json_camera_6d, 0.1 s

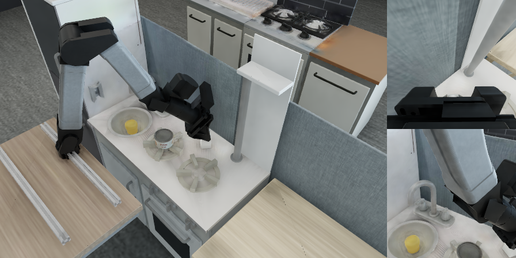R 42 21 1051, 78 40 48, 8 70 -71, 26. Camera 796, 0 -71 -70
{"arm": {"position": [0.042, 0.021, 1.051], "rotation": [0.619, -0.590, -0.518, 0.079, 0.703, -0.707], "gripper": 0.026}}

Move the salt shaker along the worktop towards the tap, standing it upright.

{"arm": {"position": [0.038, 0.007, 1.037], "rotation": [0.623, -0.592, -0.512, 0.079, 0.698, -0.711], "gripper": 0.013}}
